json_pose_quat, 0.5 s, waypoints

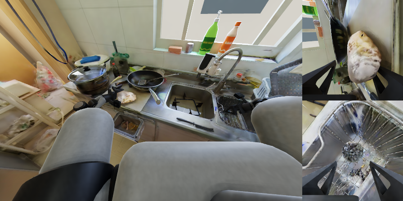R 472 -568 -25, 45 11 -89, 26 -97 1, 89. L 545 287 68, 69 -63 -36, -27 24 -93, 89. Base. Camera 64 62 501, 70 0 -72, 0 -100 0
{"right": {"position": [0.472, -0.568, -0.025], "rotation": [0.028, -0.963, -0.126, -0.237], "gripper": 0.089}, "left": {"position": [0.545, 0.287, 0.068], "rotation": [0.226, -0.332, 0.756, -0.518], "gripper": 0.089}, "base": [0.000, 0.000, 0.000]}

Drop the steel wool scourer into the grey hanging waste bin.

{"right": {"position": [0.490, -0.562, -0.070], "rotation": [0.029, -0.964, -0.124, -0.235], "gripper": 0.090}, "left": {"position": [0.511, 0.324, 0.101], "rotation": [0.227, -0.338, 0.753, -0.517], "gripper": 0.090}, "base": [0.000, 0.000, -0.002]}
